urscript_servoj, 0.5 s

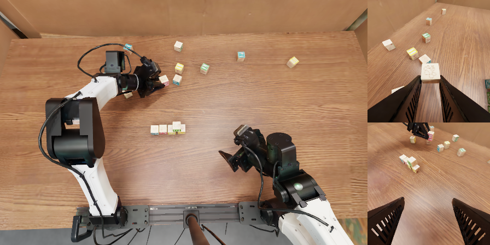R joints 15 41 19 -23 -21 -17, 218 -131 122, 57 51 -64, 66 -75 0, 93. L joints -1 125 80 -17 49 50, 476 113 79, 31 -77 -56, -91 -40 5, 29. Camera 66 33 790, 32 -1 -95, -3 -100 0
servoj([0.2599, 0.7105, 0.3277, -0.3939, -0.3606, -0.3024]) # right
rq_move(2) # right
servoj([-0.0098, 2.1749, 1.4002, -0.2881, 0.8561, 0.8759]) # left
rq_move(176) # left

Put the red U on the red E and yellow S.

rq_move(0) # right
servoj([-0.1429, 2.0127, 1.5012, -0.7074, 0.4620, 1.0553]) # left
rq_move(205) # left
